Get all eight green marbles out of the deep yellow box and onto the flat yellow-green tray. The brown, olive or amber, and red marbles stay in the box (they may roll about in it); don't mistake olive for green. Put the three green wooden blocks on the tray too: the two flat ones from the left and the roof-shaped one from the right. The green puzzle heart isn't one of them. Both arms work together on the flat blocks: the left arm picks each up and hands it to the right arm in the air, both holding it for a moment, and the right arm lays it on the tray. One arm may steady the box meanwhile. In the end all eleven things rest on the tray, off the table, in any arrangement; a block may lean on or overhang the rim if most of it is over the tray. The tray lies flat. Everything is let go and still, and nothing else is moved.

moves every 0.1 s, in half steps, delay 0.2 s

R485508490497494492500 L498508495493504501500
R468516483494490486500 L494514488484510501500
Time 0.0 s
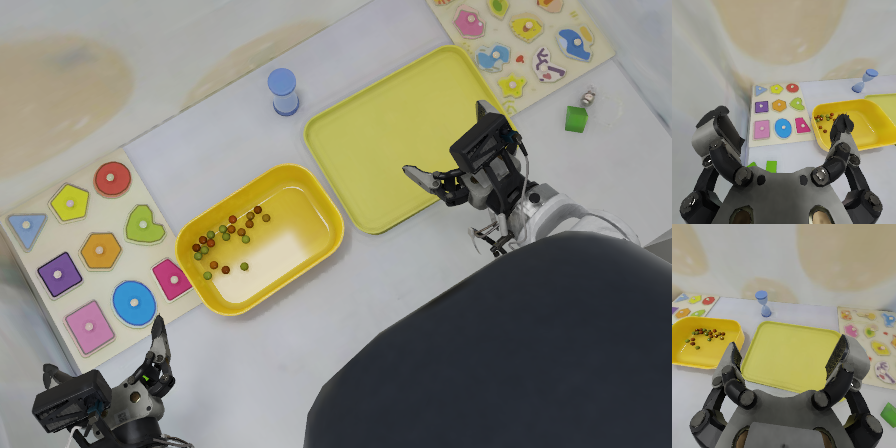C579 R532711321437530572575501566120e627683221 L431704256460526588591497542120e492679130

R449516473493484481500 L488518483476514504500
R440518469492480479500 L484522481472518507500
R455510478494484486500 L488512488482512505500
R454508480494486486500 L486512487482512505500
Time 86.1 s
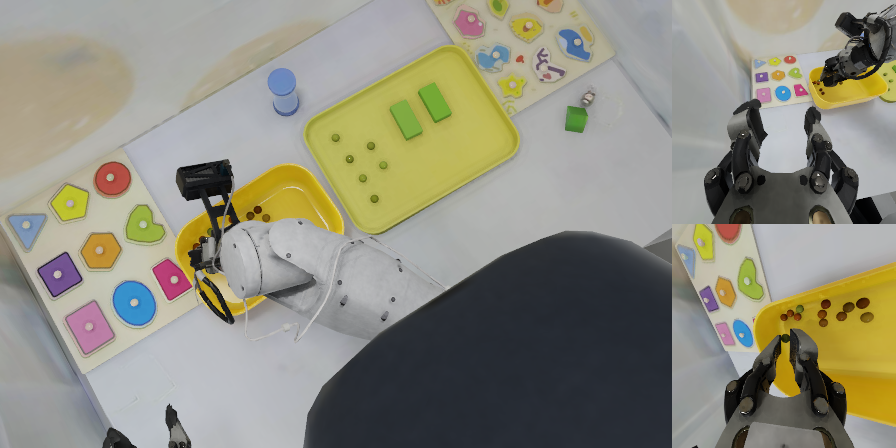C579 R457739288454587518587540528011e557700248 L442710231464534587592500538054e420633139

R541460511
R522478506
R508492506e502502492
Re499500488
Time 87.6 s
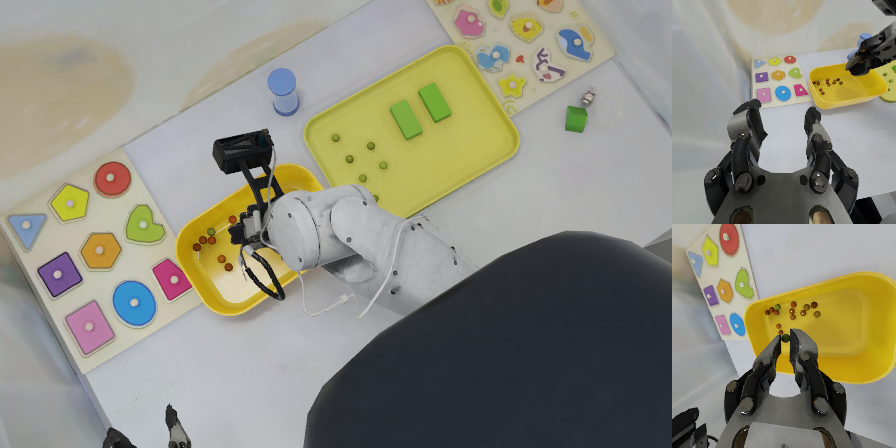C579 R471732296454587516585538537011e565702250 L442710231464534587592500538054e420633139

R531502537504492497490
R532502540504492497490
R540504546504486497490
R554506564506486496490
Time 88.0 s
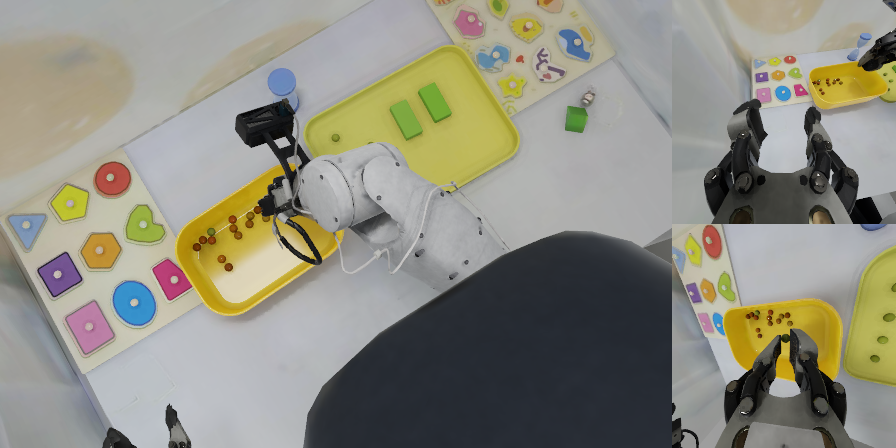C579 R479733303454588513582535546011e571703256 L442710231464534587592500538054e420633139

R534504541504492497490e538494549
R534504541502494496490e540490555
R543508549505488494490
R554510559505488494490
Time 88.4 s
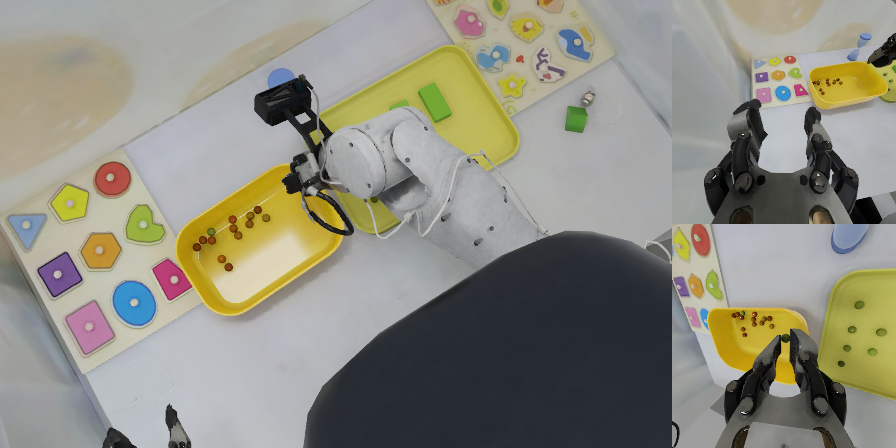C579 R487734312455589511578533553011e577702263 L442710231464534587592500538054e420633139

R533506538504494497490
R533510538504492497490e540482546
R541514544504486497490e552476558
R558520563506486492490
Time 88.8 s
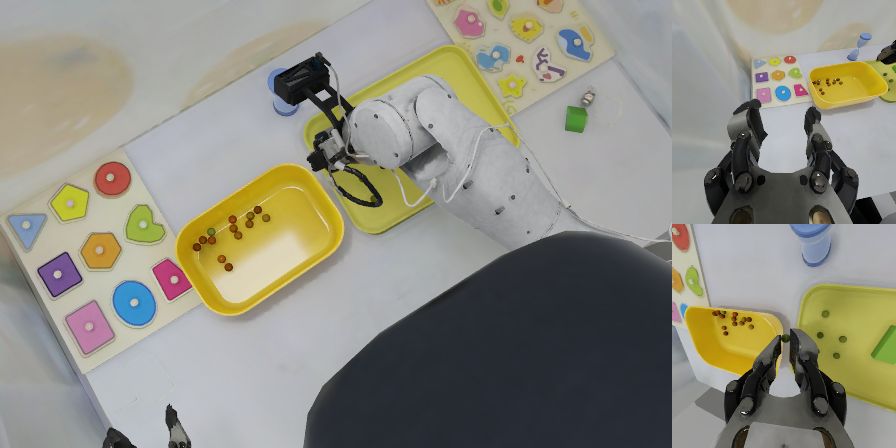C579 R494736320455589509574531560011e583700270 L442710231464534587592500538054e420633139

R533510538503492495490
R529518536504492495490
R536530541504482495490e536474541
R547538549503482493490e539466548
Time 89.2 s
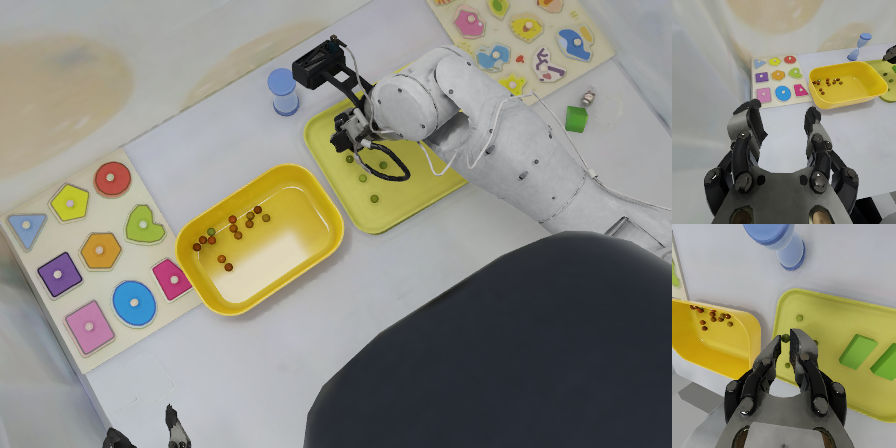C579 R502739328458590508569526568011e590696278 L442710231464534587592500538054e420633139

R540542541505490494490
R525548527
R513542511
R508534502
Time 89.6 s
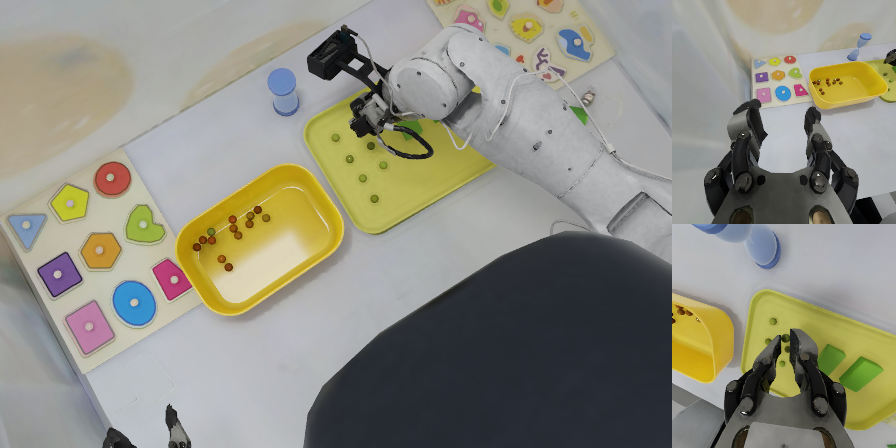C579 R509747337459591508564522574011e595693282 L442710231464534587592500538054e420633139

R503518499498500499514e506492510
R501508498498500499511e508492511
R502502505501500498508
R500500504
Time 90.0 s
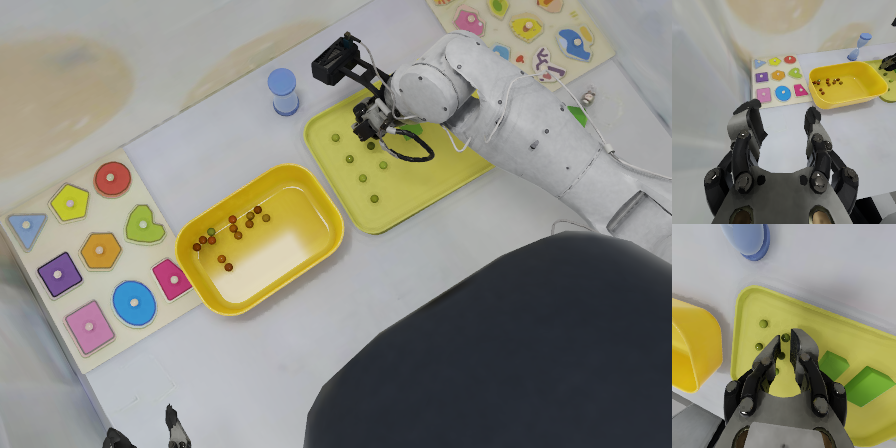C579 R510752336460591506564523573020e595693283 L442710231464534587592500538054e420633139

R501500503
hold
R499484502506494501500
R497470501510488503500
R490454493518478504500
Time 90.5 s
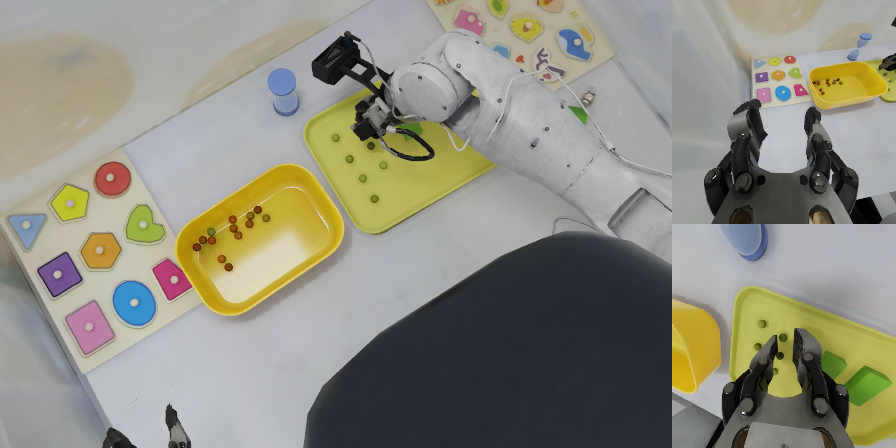C579 R510751337460591507563522574020e596692283 L442710231464534587592500538054e420633139

R485450486521472503500
R472454475522470504500e522484515
R463458471522470504500e515484516
R454464462521470503491
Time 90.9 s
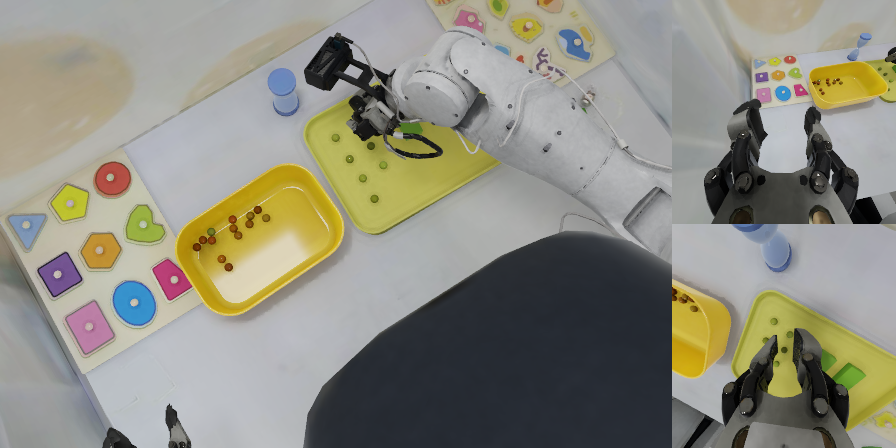C579 R506742335455589512549512587020e599690285 L442710231464534587592500538054e420633139

R446470461521472503491
R463482471513482504494
R458488467511482505500
R449492462514480502500
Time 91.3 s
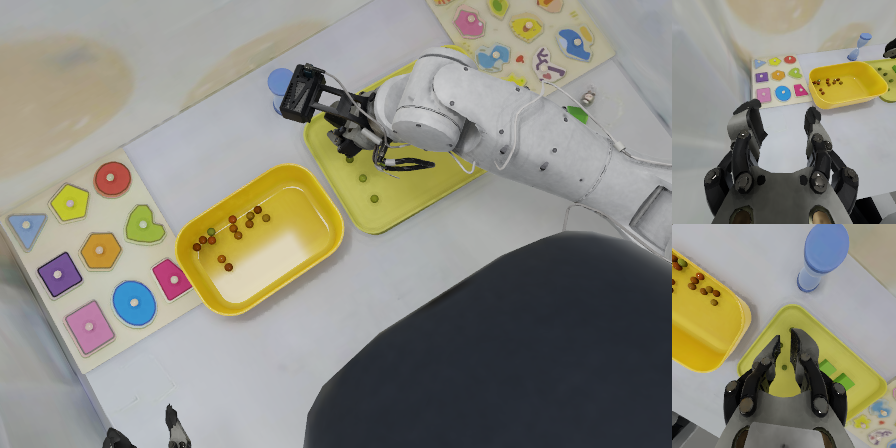C579 R497736328451586515532501595012e599689286 L442710231464534587592500538054e420633139

R444490455513480502500
R443490457513480504500
R441494456515478505500
R445498453513480504500
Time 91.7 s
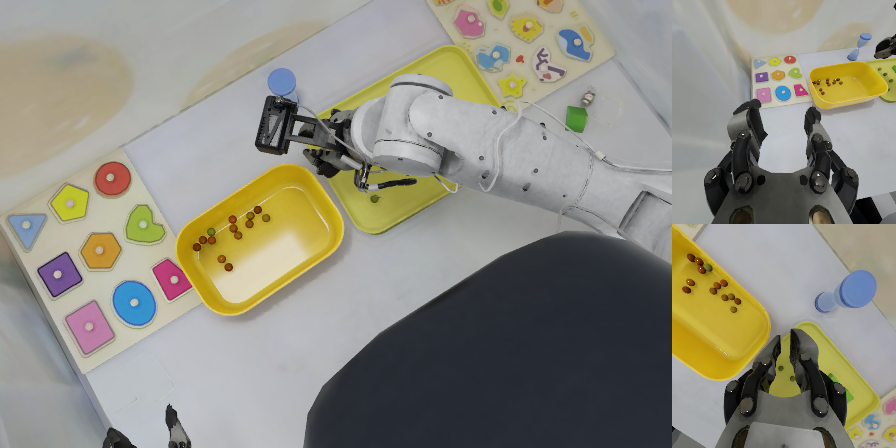C579 R488734322447583518520491598012e595690286 L442710231464534587592500538054e420633139

R444498455514480502500
R440498454516476503500
R448498460512480503500
R450500461513480502500
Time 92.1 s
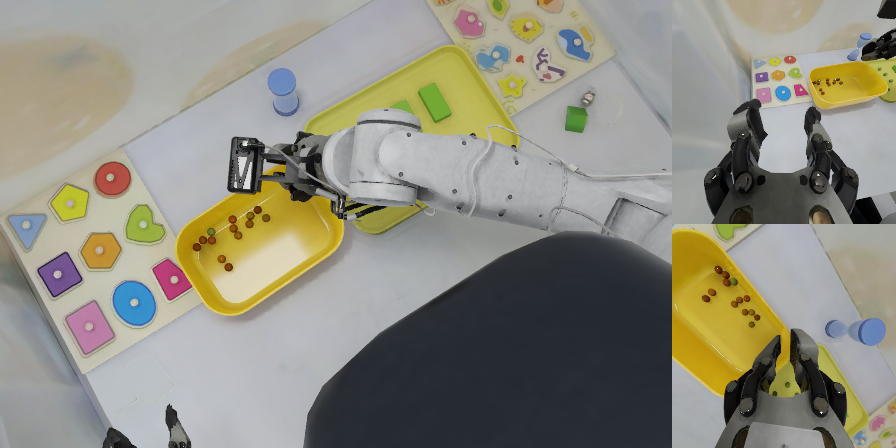C579 R476734312442580519505480598012e589691286 L442710231464534587592500538054e420633139

R444498460516478503500
R448498460513480504500
R450504461514480502500
R445510458517478502500
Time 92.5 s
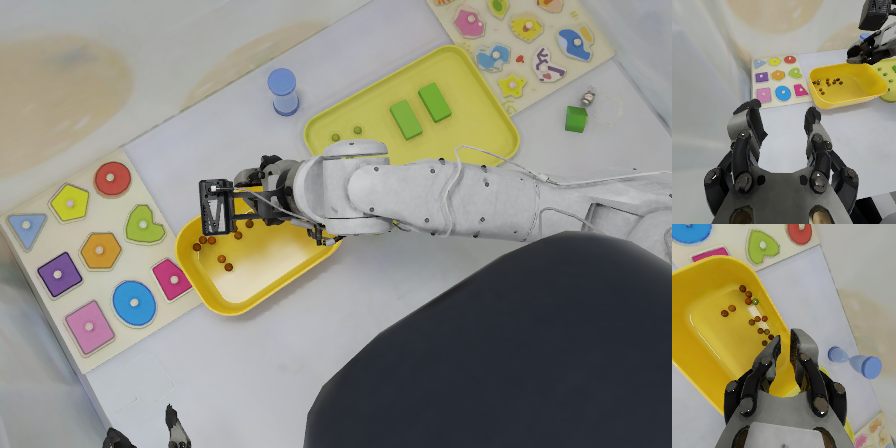C579 R466734305438576518492471595012e583692286 L442710231464534587592500538054e420633139

R456508463513482502500
R466520473508486502500
R472530480508488502500
R475532477506488501500
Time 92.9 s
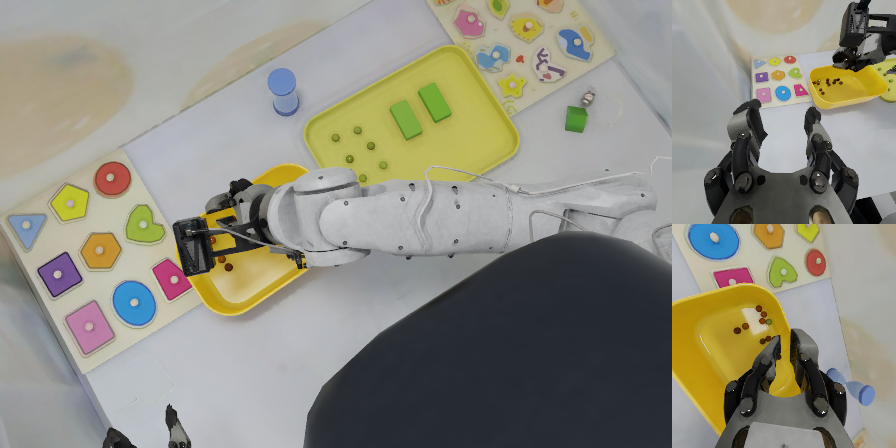C579 R457736299434574517481462590012e577692285 L442710231464534587592500538054e420633139

R482522482506492501500
R489520490
R494522495
R497520496
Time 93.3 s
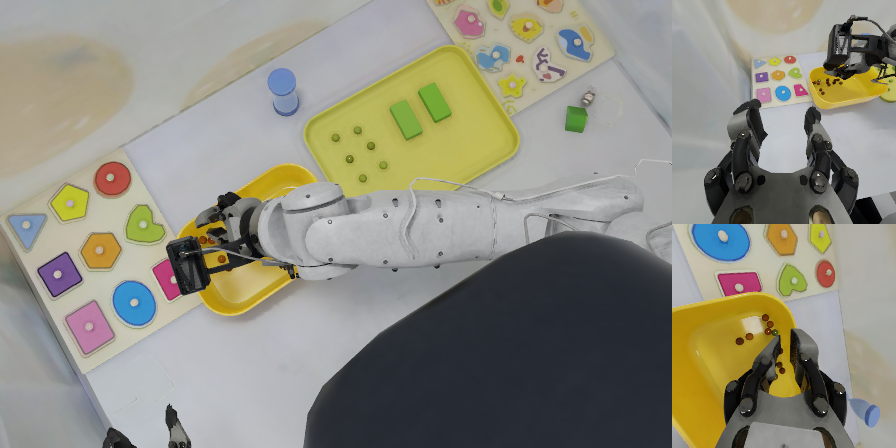C579 R454741295433572517476458587012e574693284 L442710231464534587592500538054e420633139

R497518496
R496516494
R499518493
R499518493
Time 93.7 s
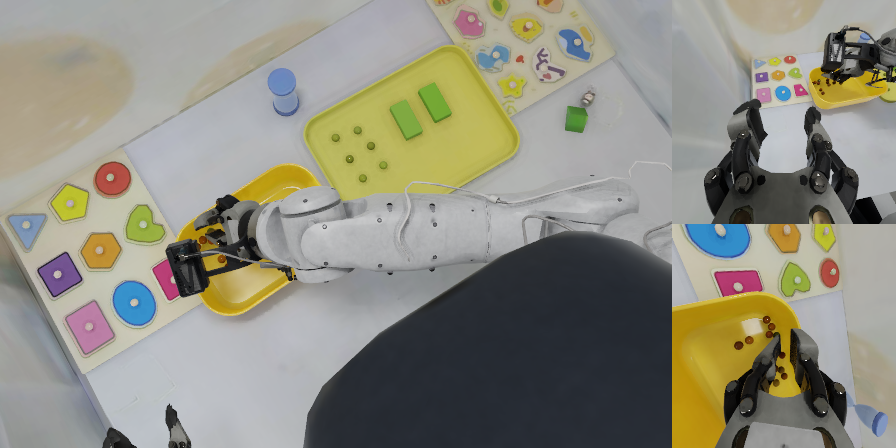C579 R453745296433572517476457587012e573693284 L442710231464534587592500538054e420633139

R498514495
R498506495
R500502496
R500502496
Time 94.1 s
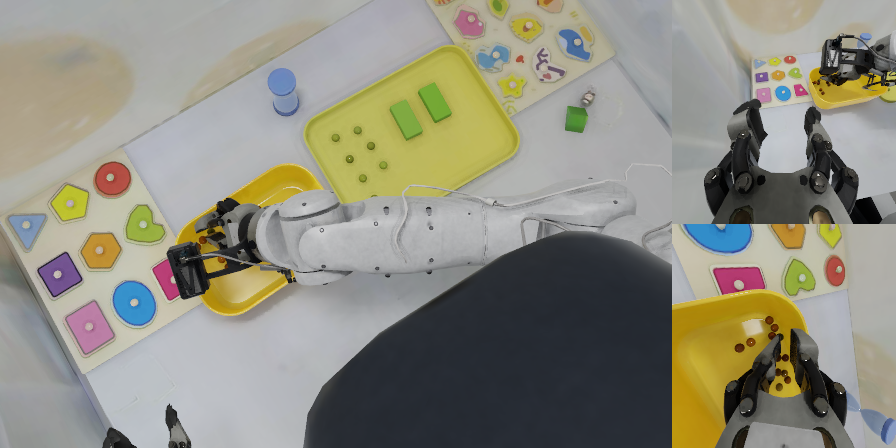C579 R453747295433572517476457587012e573693283 L442710231464534587592500538054e420633139

R500502496
R500502496
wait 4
R500510500
R500520500
R502524501
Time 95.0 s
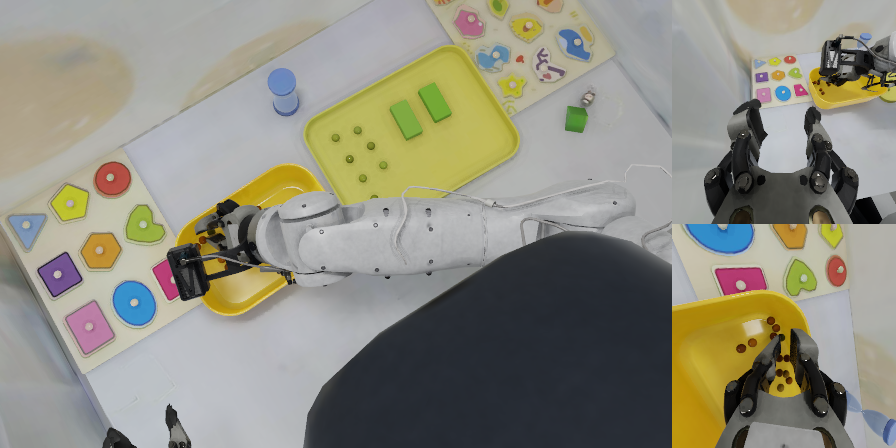C579 R452747295433572517476457587012e573693283 L442710231464534587592500538054e420633139

R500520500
R500512500
R503510499
R502506501
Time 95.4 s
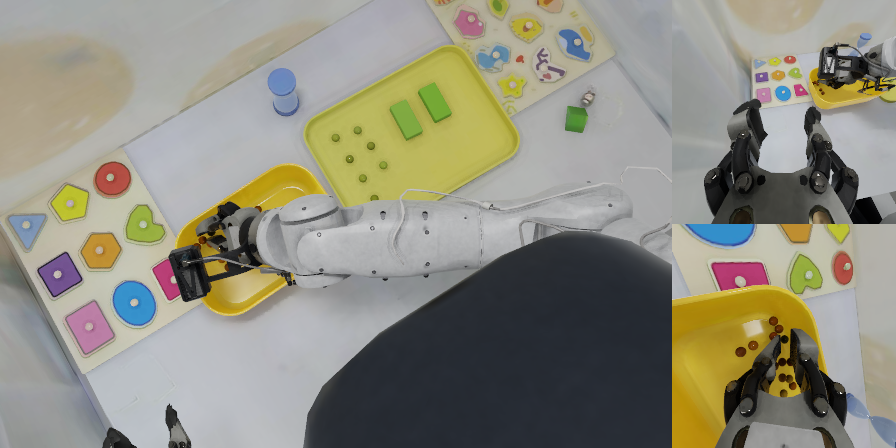C579 R452751295433572517476458587012e572694282 L442710231464534587592500538054e420633139

R502506501
R502506501498498499494
R500504500498498499494
hold
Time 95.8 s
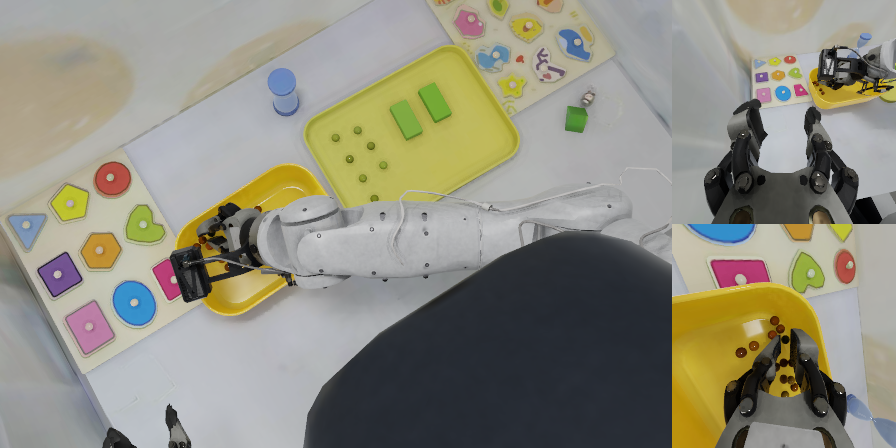C579 R452752294433572516476458587011e572694282 L442710231464534587592500538054e420633139

R503502504
R503502504
R505482503
R508460502
R526434506
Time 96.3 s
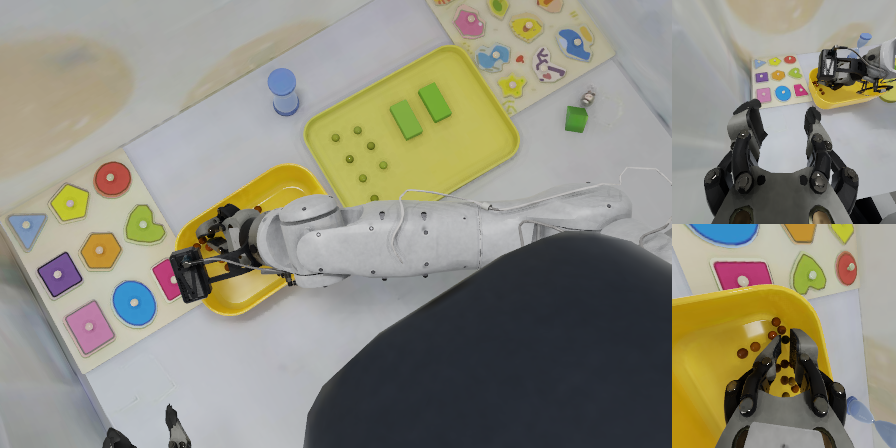C579 R453752294434573515475459587010e574693283 L442710231464534587592500538054e420633139

R542420509
R558426512
R567434508
R556448507
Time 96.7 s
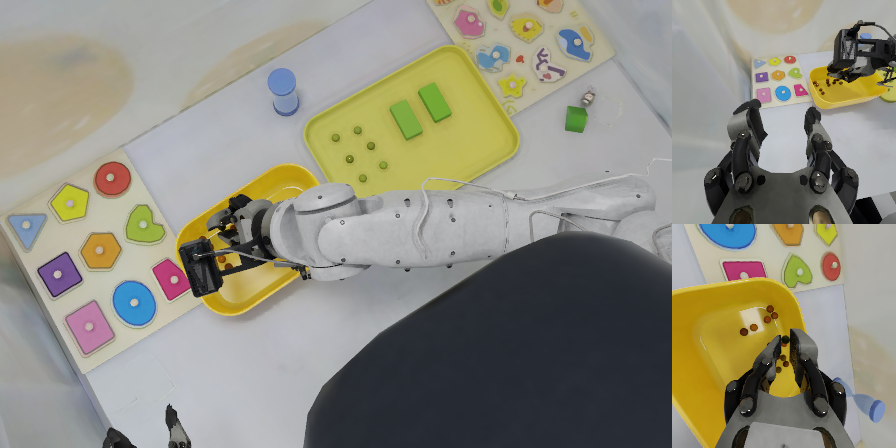C579 R461738296434573516475459587010e581692285 L442710231464534587592500538054e420633139

R544458506e545496499
R523476502e522500495
R506490501
hold
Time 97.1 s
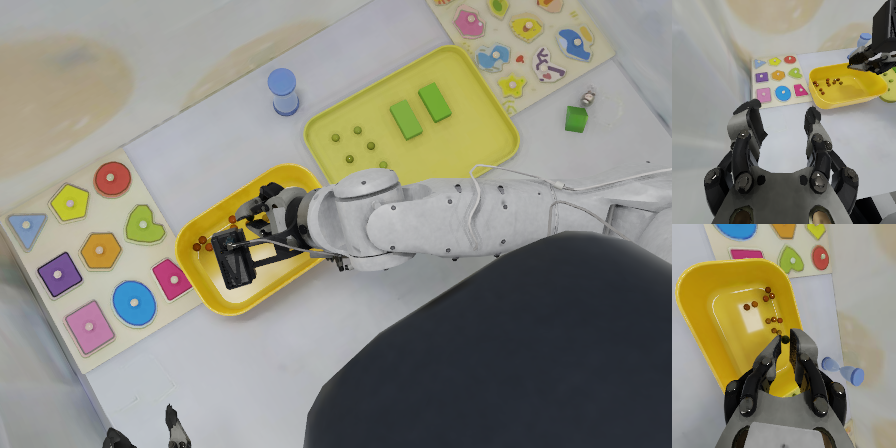C579 R470731297433573516475458587010e590691287 L442710231464534587592500538054e420633139

R498496499
R498496499
R500496500
hold
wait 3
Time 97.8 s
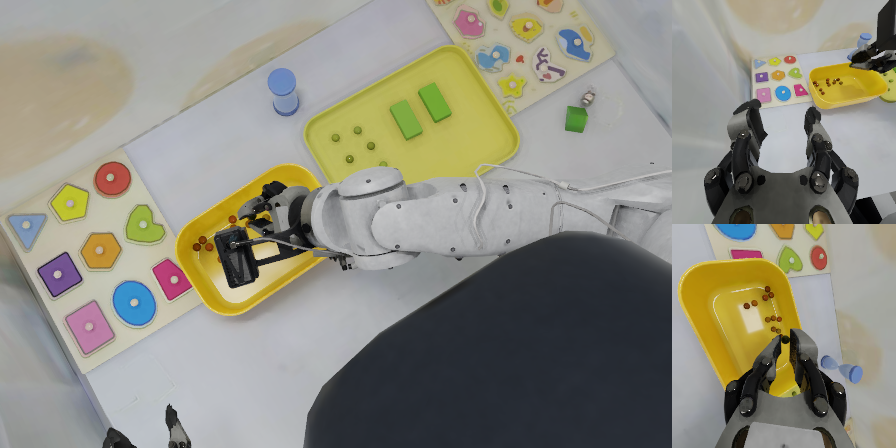C579 R470730297433573516475458587010e592690287 L442710231464534587592500538054e420633139

R525502508500498496490
R549506514498498490490
R566510525500498487490
R568508524498496486490
R570508525498496486490
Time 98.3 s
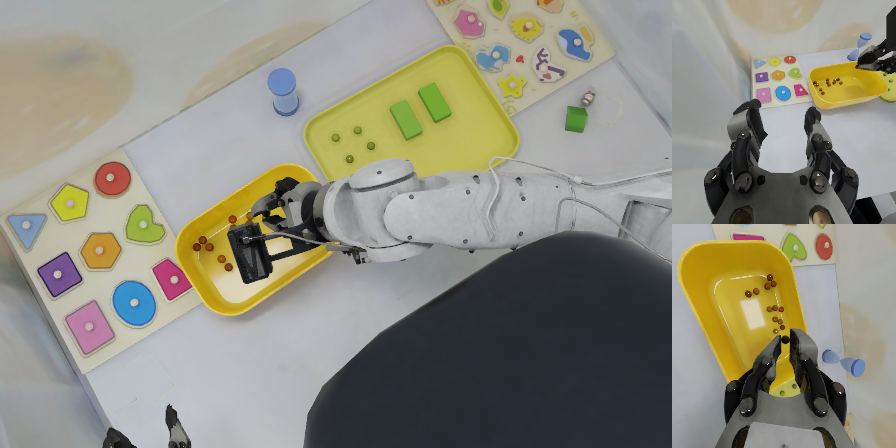C579 R478731299437577513471461587010e596688288 L442710231464534587592500538054e420633139

R541504517500498491490
R543506516500498491490
R558506517499496488490
R571508527500496487490
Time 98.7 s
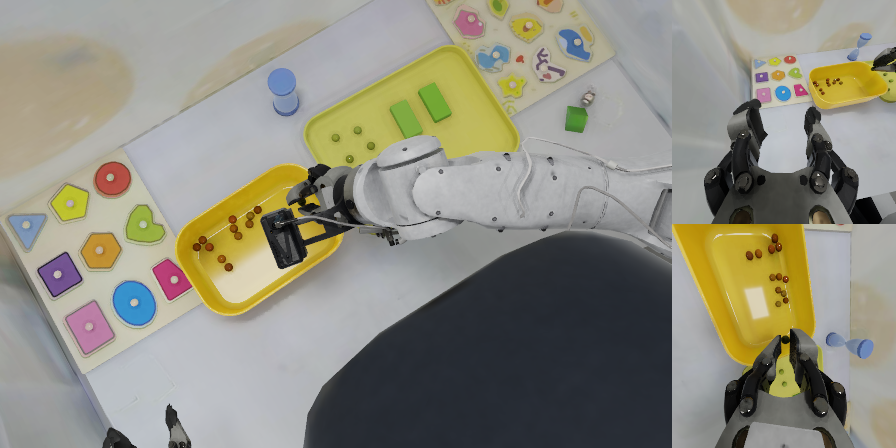C579 R489733302443582510465465587010e604684290 L442710231464534587592500538054e420633139

R541504517499498493490
R541506517499498493490
R557508516498496490490
R572510526500498487490e542476496
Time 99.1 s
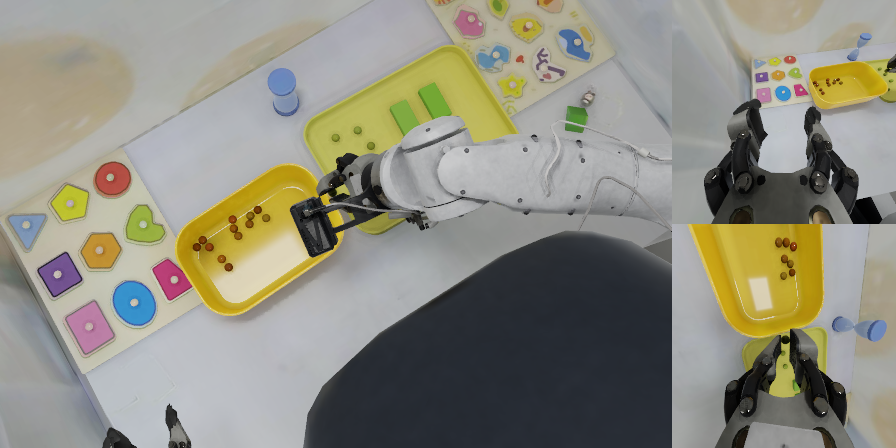C579 R500734305449585507460469586010e611680291 L442710231464534587592500538054e420633139

R543506516499500493490e525488494
R541510515499498493490
R556516518498496490490
R569520527498498486490
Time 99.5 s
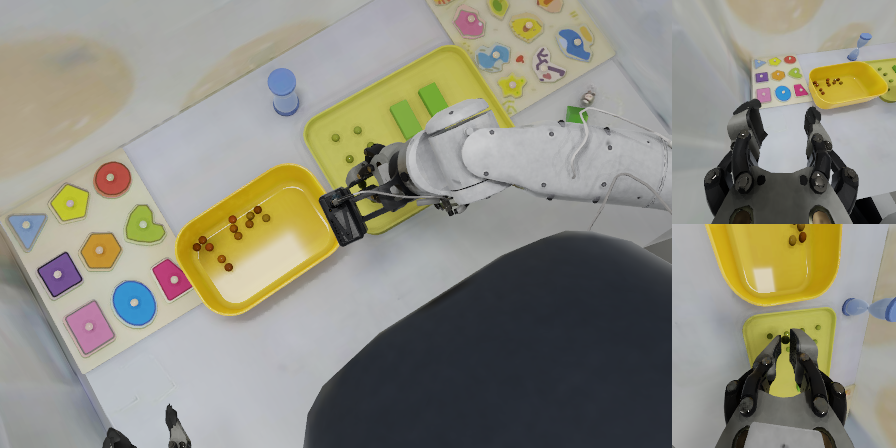C579 R511736309454589505456472585010e617675291 L442710231464534587592500538054e420633139

R543514516498500490490
R539520516499498488490
R550532515498494486490
R560540522498496481490
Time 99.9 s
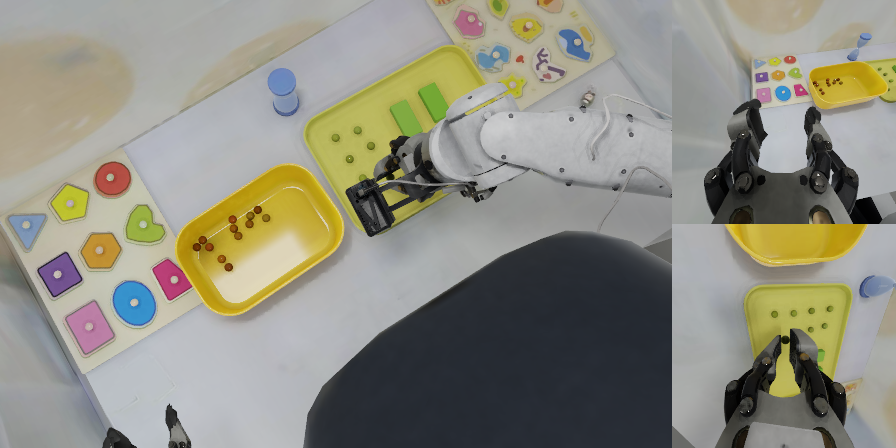C579 R521739312461592503452477585010e621671292 L442710231464534587592500538054e420633139

R545546517499498488490
R530550512
R521542503
R514532498
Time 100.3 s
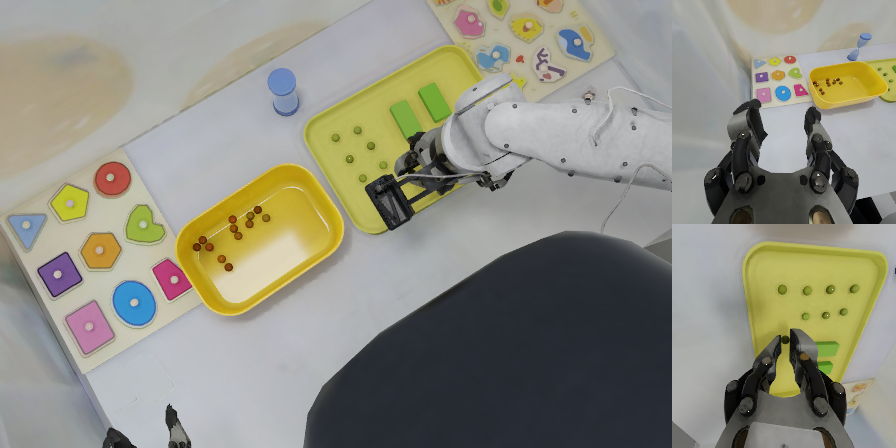C579 R529747316468595502449481584010e622670291 L442710231464534587592500538054e420633139

R505518498498500499514
R501510498498500499511
R499504497500500500508
Re499494506
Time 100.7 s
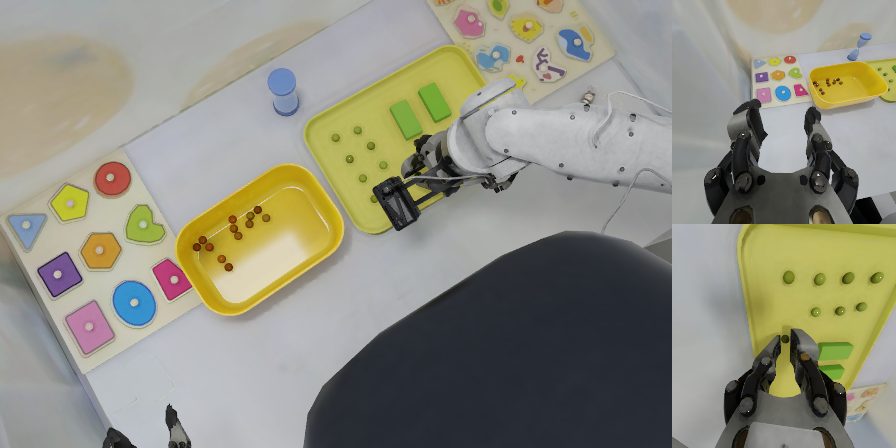C579 R531751316469595501449482584020e623671291 L442710231464534587592500538054e420633139

hold
hold
R503490504502492496500
R507484503503484495500
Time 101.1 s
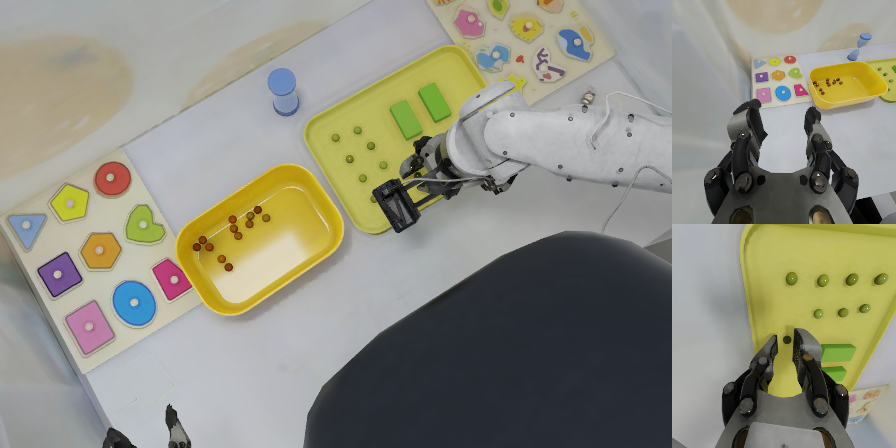C579 R531752315469595501449482584020e623670291 L442710231464534587592500538054e420633139

R525476512504476491500
R548474521505470489500
R560476529507474490534e526444515
R565482531506478492534e528440511
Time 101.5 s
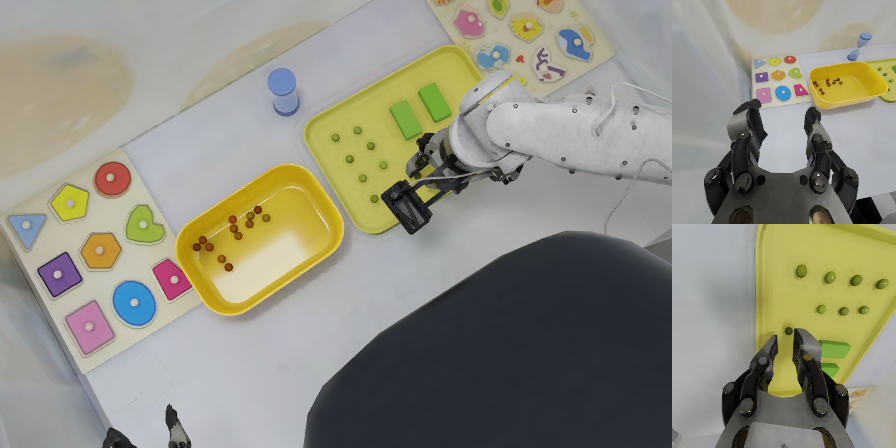C579 R536748317475597498434484573020e624666293 L442710231464534587592500538054e420633139

R567486528504480491522
R568490528503484493505
R568494528503486493500
R574494531502486492500
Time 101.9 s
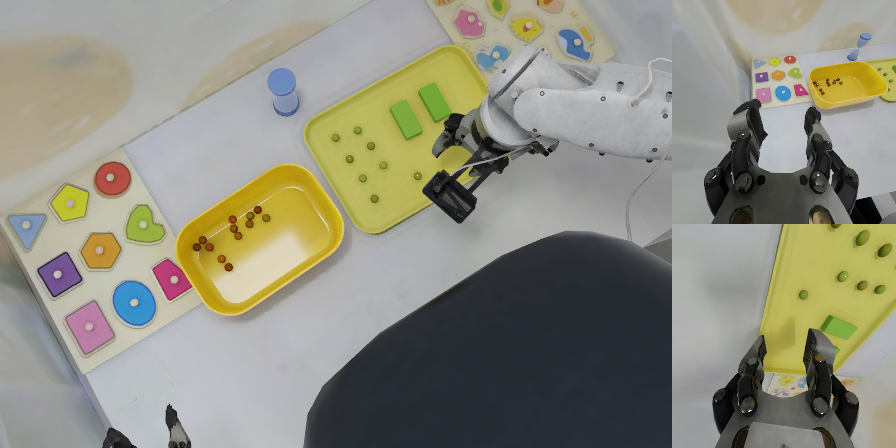C579 R549744322479598497423485562054e629656294 L442710231464534587592500538054e420633139

R573492533503484493500
R574492535506482492500
R572494530504482491500
R570496529503482490500
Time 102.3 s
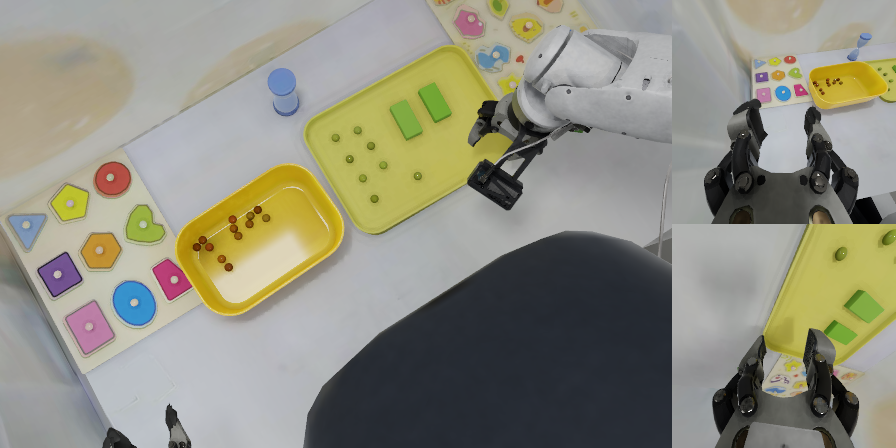C579 R563743328485599497414488550054e633646294 L442710231464534587592500538054e420633139

R571494532504480491500
R570494529503480493500
R569496527503482493500
R562498523503484493500
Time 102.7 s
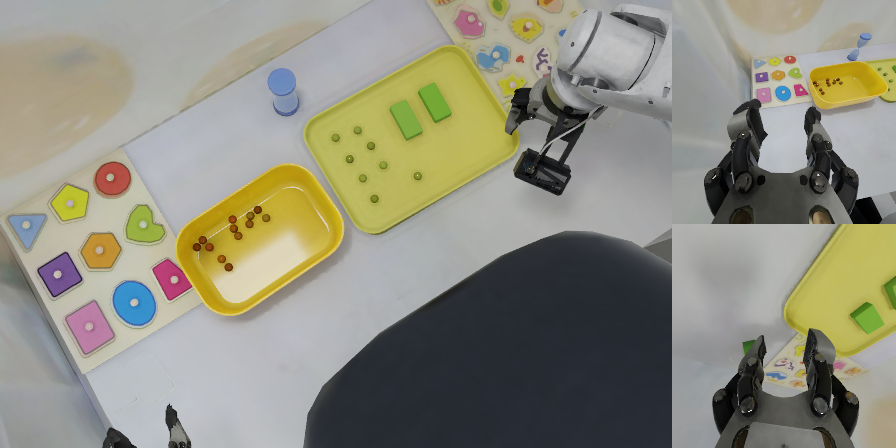C579 R577742333492600498407493536054e636641292 L442710231464534587592500538054e420633139

R553498519501486494500
R542498514500490496500
R531498510501494498500
R525500508501494498500
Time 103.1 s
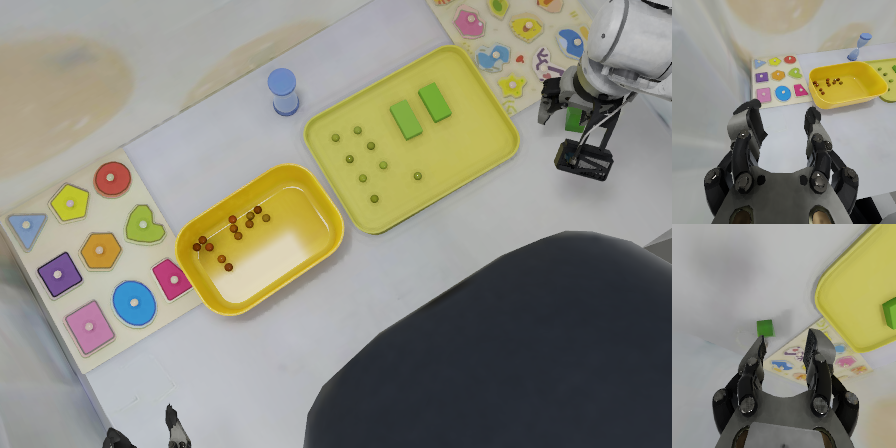C579 R587742338497600499403497525054e638639290 L442710231464534587592500538054e420633139

R523500507502494496500
R522500506501494498500
R518500504
R521500503499496497500
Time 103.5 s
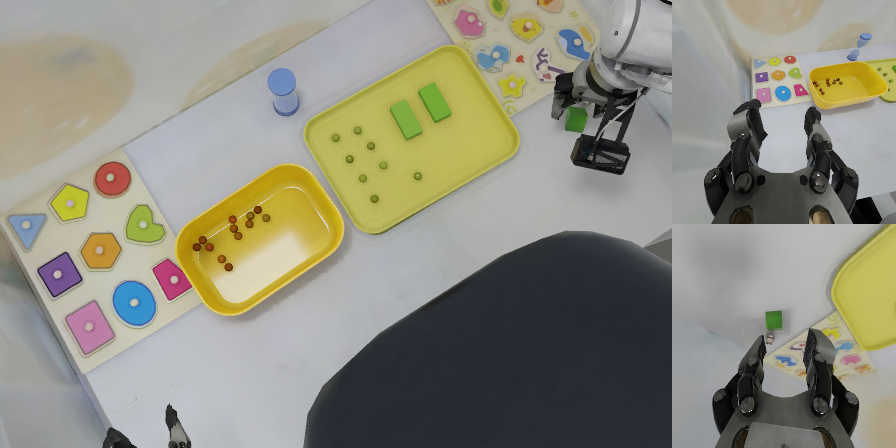C579 R591741339498600500402498520054e639639289 L442710231464534587592500538054e420633139

R519500502
R516500503501496498500
R513500504
R509500500
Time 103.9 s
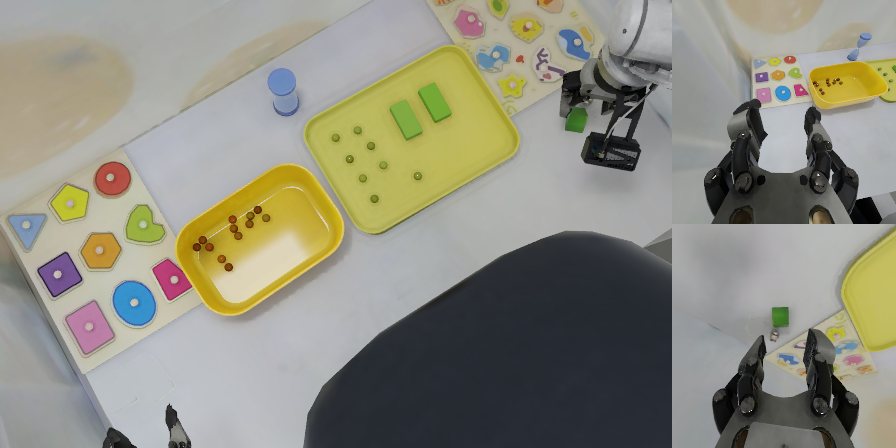C579 R594741340500600501402500517054e639638289 L442710231464534587592500538054e420633139

R505500498
R504500497
hold
hold
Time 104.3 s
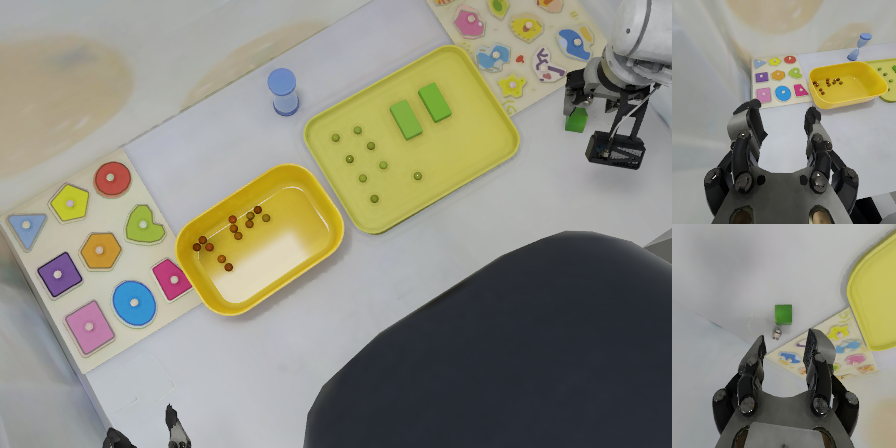C579 R595741341500600501402500517054e639638288 L442710231464534587592500538054e420633139

hold
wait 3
R503528499
R504554497
R504556491
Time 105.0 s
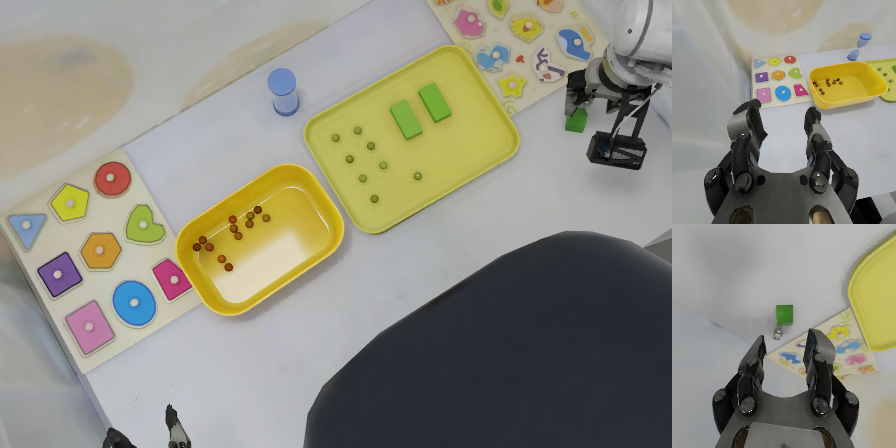C579 R595743341499600502401499517054e639639289 L442710231464534587592500538054e420633139

R502544492
R502528496
R502520496
R501510498498500499463
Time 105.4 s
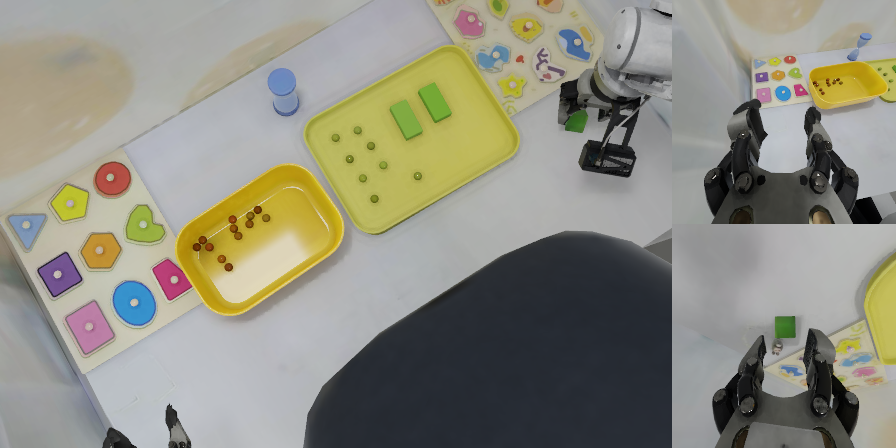C579 R595751340500600501401499517054e637641291 L442710231464534587592500538054e420633139

R499506497498500499463
R499502497500500500476
R499502497500500500490
R500502500500500500490
